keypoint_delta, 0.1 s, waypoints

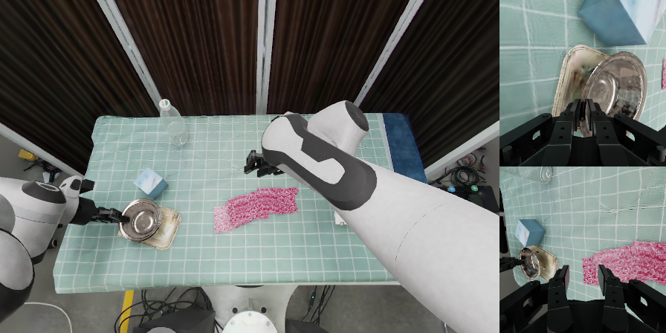R 10 699 290, -57 82 0, 82 57 -1, 36. L -406 848 187, 54 84 0, 84 -54 0, 10. Camera 896, -1 92 40, 100 1 0

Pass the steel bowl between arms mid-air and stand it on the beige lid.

R501500499498499501498500500 L499504501491505498508494498
